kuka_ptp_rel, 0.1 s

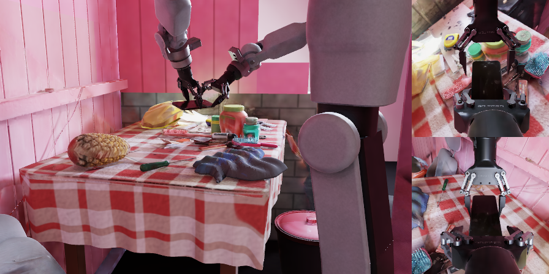R joints 17 42 -78 72 53 7 -43, 605 -138 157, 27 75 -61, 96 -16 23, 101. L joints -31 -78 96 -62 -62 10 40, 612 -102 155, 13 -51 -85, -96 17 -24, 75. Camera -345 968 329, 63 -75 -21, -76 -64 0

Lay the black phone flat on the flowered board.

R: PTP_REL {A1 0.06, A2 -0.06, A3 0.02, A4 -0.02, A5 0.00, A6 0.16, A7 -0.24}
R: GRIP(101.8)
L: PTP_REL {A1 0.00, A2 0.10, A3 -0.06, A4 -0.12, A5 0.10, A6 0.03, A7 -0.04}
L: GRIP(33.8)
